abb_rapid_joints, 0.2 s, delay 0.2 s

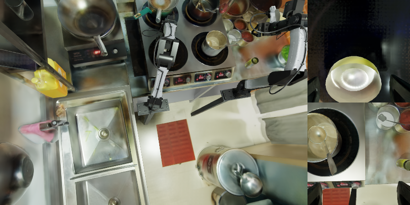R joints -13 78 98 -84 -5 -11, 278 -346 654, 45 0 -89, -1 -100 0, 80. L joints -19 127 99 -61 0 0, 402 156 375, 1 0 -100, -34 -94 0, 76. Camera -201 440 1415, 21 -14 -97, -18 -98 10
T_ROB_R: MoveAbsJ [-12.7,78.0,98.2,-83.7,-5.4,-10.6], vmax, fine, tool0;
T_ROB_R: g_MoveTo 80.2;
T_ROB_L: MoveAbsJ [-19.5,127.2,99.1,-61.2,-0.1,0.0], vmax, fine, tool0;
T_ROB_L: g_MoveTo 76.3;

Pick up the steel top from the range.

T_ROB_R: g_MoveTo 79.6;
T_ROB_L: MoveAbsJ [-19.3,127.5,98.0,-60.5,0.0,0.2], vmax, fine, tool0;
T_ROB_L: g_MoveTo 61.3;
